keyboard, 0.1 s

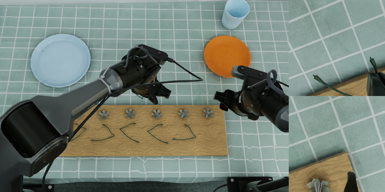R 269 772 248, 10 97 23, 94 -2 -34, 49. L 17 771 292, 6 99 12, 91 0 -40, 1. Camera 847, 2 94 34, 100 -2 0

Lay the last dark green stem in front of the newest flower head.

R> d21 r5 w5 k1 q2 j1 L> d22 s16 e6 x1
